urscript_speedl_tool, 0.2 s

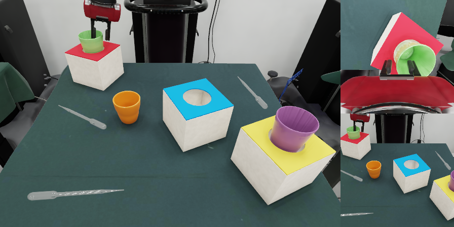R -214 303 716, -19 98 -4, -97 -19 -16, 30. Camera 458, 2 66 75, 100 -2 0

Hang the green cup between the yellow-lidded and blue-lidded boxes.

speedl(in_tool([-0.001, -0.001, 0.004, 0.00, -0.01, -0.03]), a=5)
rq_move(255)
